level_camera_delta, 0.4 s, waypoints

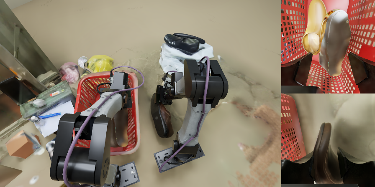R 97 784 374, -46 82 33, 88 47 7, 42. L -126 677 307, -26 86 44, 96 19 19, 87. Camera 895, 0 88 48, 100 0 0

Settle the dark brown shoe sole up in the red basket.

R500500500500500500458 L497539584512501499501
